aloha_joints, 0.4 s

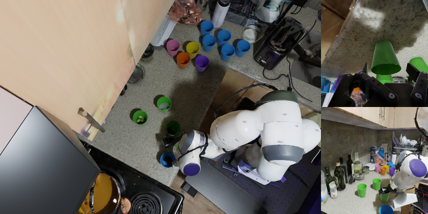R joints 14 6 17 -155 -84 143 147, 378 144 90, 46 -37 -81, 63 78 0, 87. Camera 285 389 1424, 17 -22 -96, -79 -61 0
[0.252, 0.113, 0.305, -2.703, -1.470, 2.502, 2.569, 0.99]

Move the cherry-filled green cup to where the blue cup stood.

[0.214, 0.263, 0.248, -2.607, -1.605, 2.514, 2.644, 1.00]
